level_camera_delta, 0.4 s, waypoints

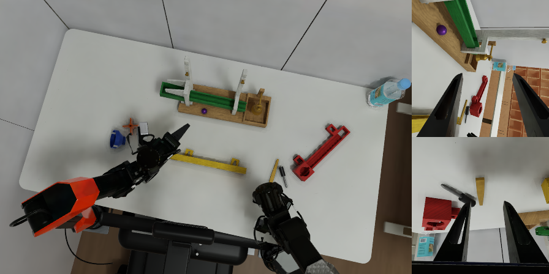R 212 985 6, 10 88 46, -93 -7 35, 33. L -58 895 178, 62 31 72, 29 -95 15, 55. Camera 1047, 1 98 18, 100 -1 0

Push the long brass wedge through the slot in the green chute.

R505500494502497494499 L500500500500500500501
